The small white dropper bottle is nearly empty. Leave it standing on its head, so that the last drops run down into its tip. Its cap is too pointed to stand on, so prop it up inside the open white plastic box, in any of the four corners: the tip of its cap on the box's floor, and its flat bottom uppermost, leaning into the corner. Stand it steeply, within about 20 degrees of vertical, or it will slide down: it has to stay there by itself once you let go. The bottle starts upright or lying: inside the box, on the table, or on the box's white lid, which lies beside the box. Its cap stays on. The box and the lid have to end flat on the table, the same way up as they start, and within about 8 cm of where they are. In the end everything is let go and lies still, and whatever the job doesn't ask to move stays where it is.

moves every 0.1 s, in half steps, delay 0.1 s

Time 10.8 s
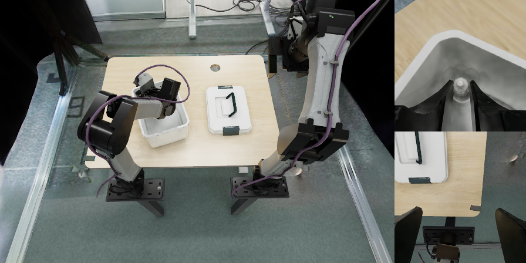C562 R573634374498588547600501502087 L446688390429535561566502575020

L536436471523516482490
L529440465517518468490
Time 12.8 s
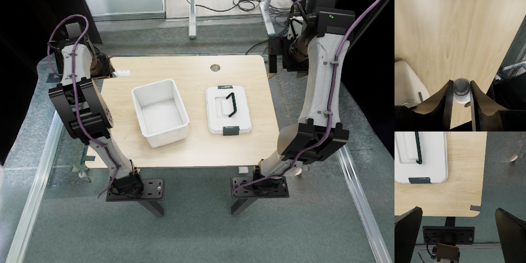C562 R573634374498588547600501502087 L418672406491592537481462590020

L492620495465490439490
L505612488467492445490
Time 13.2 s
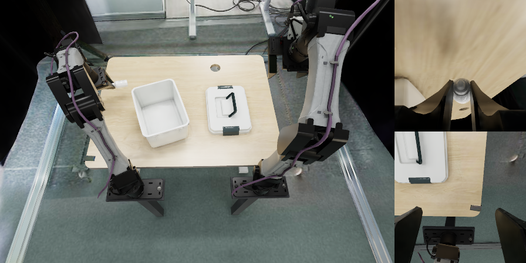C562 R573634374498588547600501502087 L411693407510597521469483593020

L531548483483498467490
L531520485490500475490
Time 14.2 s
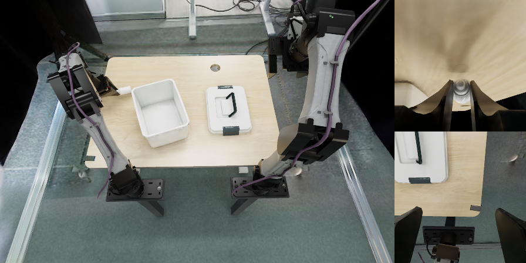C562 R573634374498588547600501502087 L414701405525596513466496594020

L506500495
L502502496
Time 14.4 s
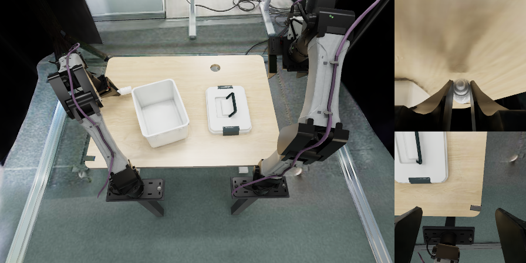C562 R573634374498588547600501502087 L414701405526596513466497594020

hold
hold
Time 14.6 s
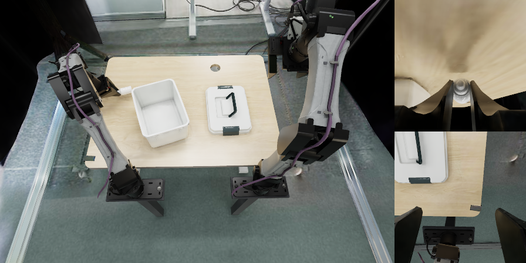C562 R573634374498588547600501502087 L415701405526596513466497594020

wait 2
L500512498496500500490
L500520498
L500530498494500499490
L500534500492500497490
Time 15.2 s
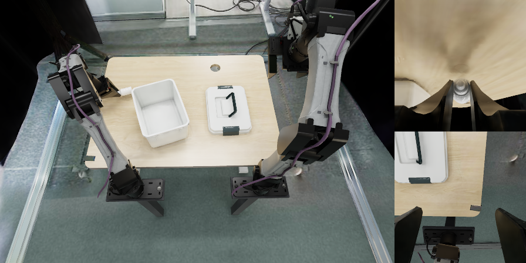C562 R573634374498588547600501502087 L415702404527596512466498594020

L500532500494500499490
L498522504
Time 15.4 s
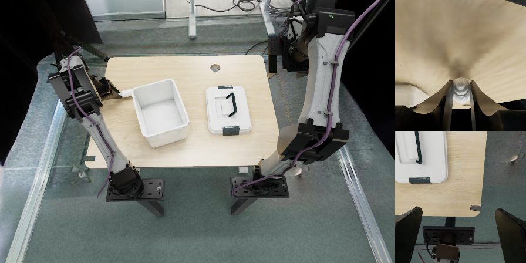C562 R573634374498588547600501502087 L415705404529595509466501594020

L495506507
L492506505
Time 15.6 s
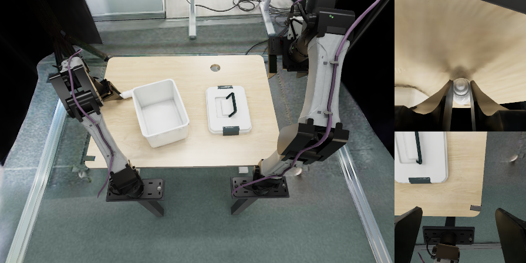C562 R573634374498588547600501502087 L416706403530595509466502594020

L492506505498500504520
L492506505498500504520
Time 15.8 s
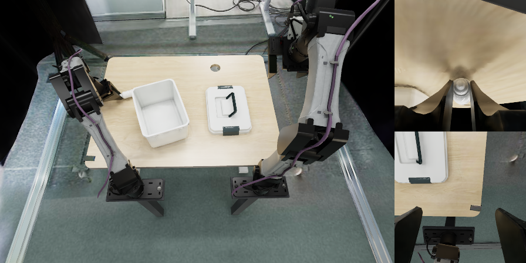C562 R573634374498588547600501502087 L416706403530595509466502594021

L492506505498500504516
L492502505
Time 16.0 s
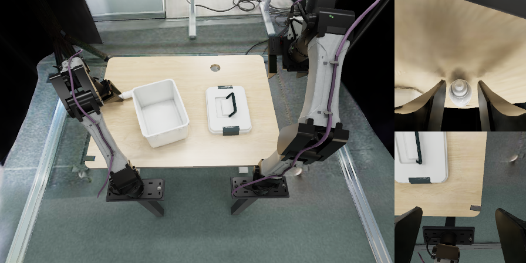C562 R573634374498588547600501502087 L416707403531595508466503594038

L493496507
L494496505
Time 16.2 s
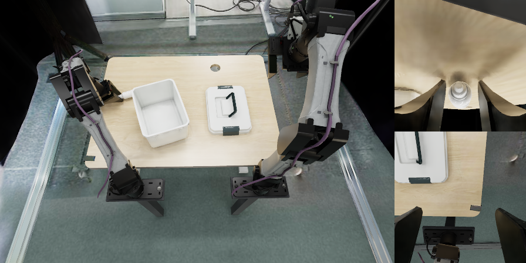C562 R573634374498588547600501502087 L415708404530595508466503594038

hold
hold
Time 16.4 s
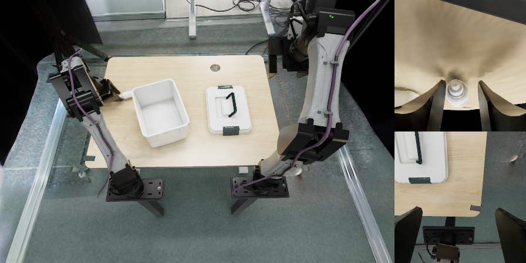C562 R573634374498588547600501502087 L414707404529595508466502594038

hold
hold
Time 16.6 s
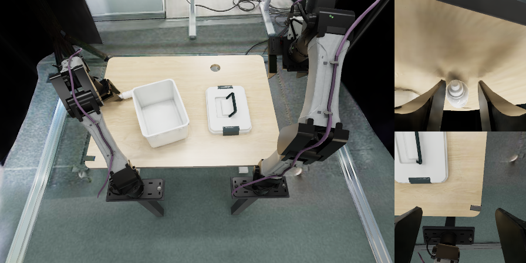C562 R573634374498588547600501502087 L414707404528596508466502594038

hold
L502486500502502502500
L502474502506502503500
L504442504513518511500
L507412505522534518500
L511394509529562528500
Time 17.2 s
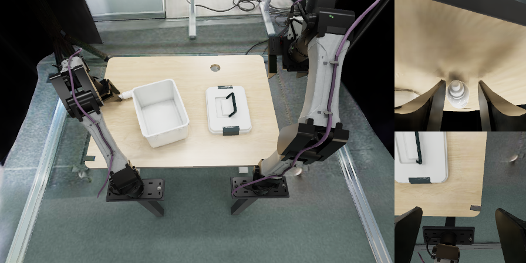C562 R573634374498588547600501502087 L414707403528596507469502595038

L517382515533584533500
L525396514531600535500
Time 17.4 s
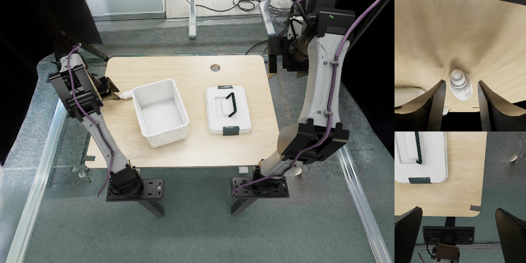C562 R573634374498588547600501502087 L414700405522597510485493599038

L528418502525608536500
L523438490517610535500
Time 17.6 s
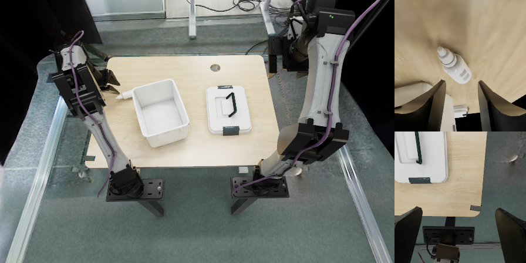C562 R573634374498588547600501502087 L417695408518598512510486598038

L517448488513612535500
L511454491513614533507
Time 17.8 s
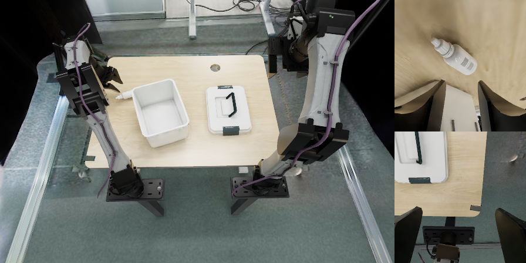C562 R573634374498588547600501502087 L418691408513598512536484592038

L511468491509616533507
L511482489503616532507
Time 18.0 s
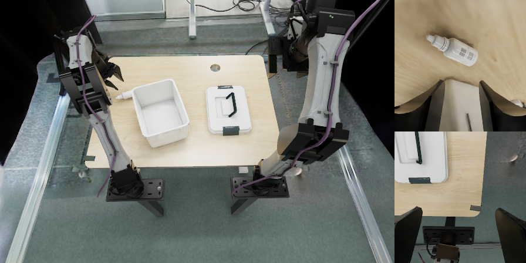C562 R573634374498588547600501502087 L419687408509599513560484578045

L507488493501616532500
L506492497499616532500
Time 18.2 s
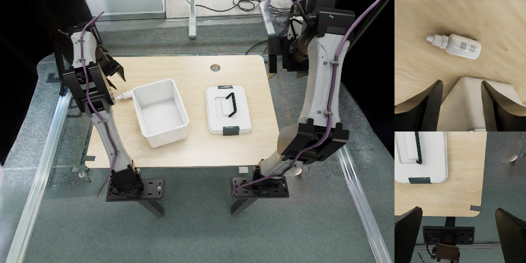C562 R573634374498588547600501502087 L421686408505599512580489559047

L502492500497614532500
L500492504497614532505
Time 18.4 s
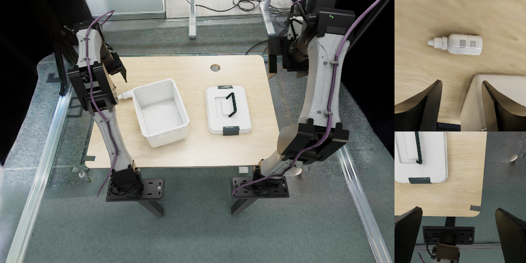C562 R573634374498588547600501502087 L422685408501599511593495536047

L501490510497616532505
L501490512495616531506
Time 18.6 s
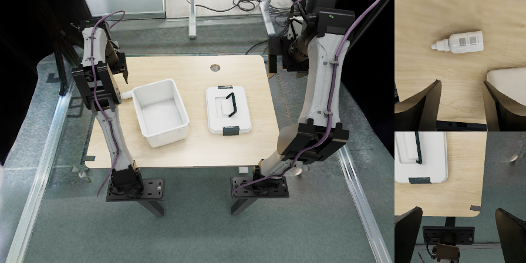C562 R573634374498588547600501502087 L423685408497599510600502509052

L501488516495616533500
L502486520493616533500
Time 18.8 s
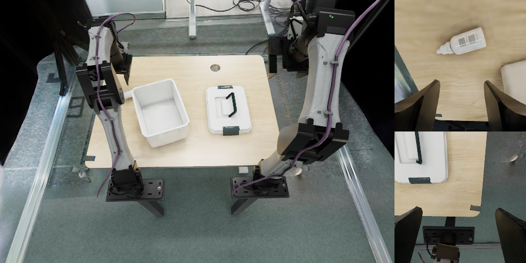C562 R573634374498588547600501502087 L424685409494599510598508482055

L504486520493614533500
L506490520491614531500
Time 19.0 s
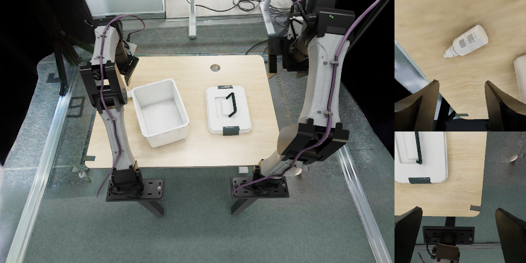C562 R573634374498588547600501502087 L425685410491599509592512462055

L508492521491614531500
L511498529492606527500
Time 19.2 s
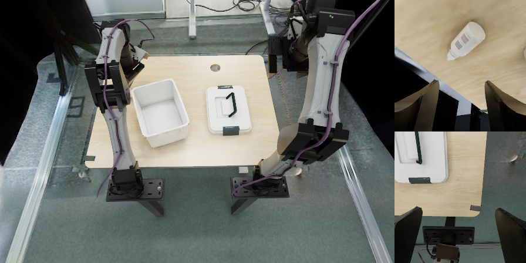C562 R573634374498588547600501502087 L427689408487599503573511433055

L513504531494596523500
L509504529499568516500
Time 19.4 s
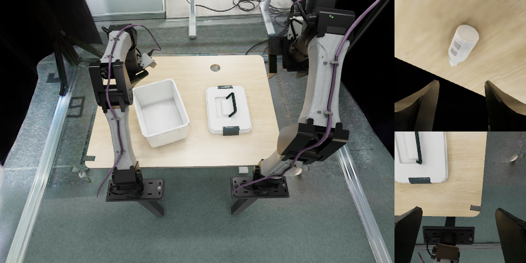C562 R573634374498588547600501502087 L428692408484599500555509417055

L504504524501546510500
L498492526509526507500
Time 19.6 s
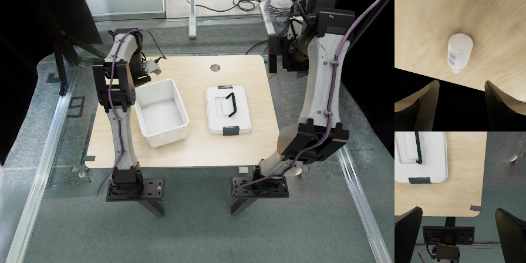C562 R573634374498588547600501502087 L429694408482598498545507411055

L498486524510516505500
L500486520510512505500
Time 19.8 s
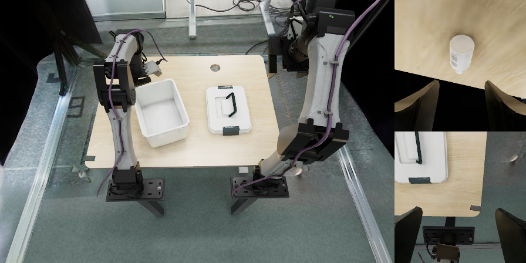C562 R573634374498588547600501502087 L429694409482598499541507409055

L500486518510508503500
L502486518510508503500
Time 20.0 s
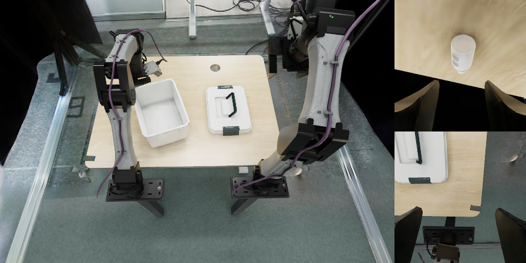C562 R573634374498588547600501502087 L429694409481598499540507408055

L502486518510506503500
L501486514510506503500
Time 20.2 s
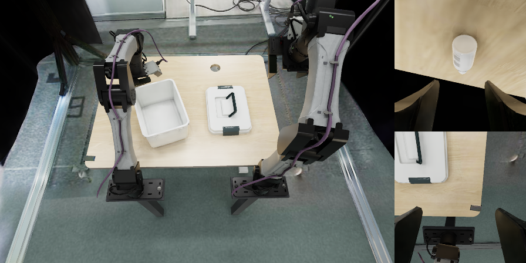C562 R573634374498588547600501502087 L428694410481598500539507408055

L503486512508504501500
L503484508508502501500
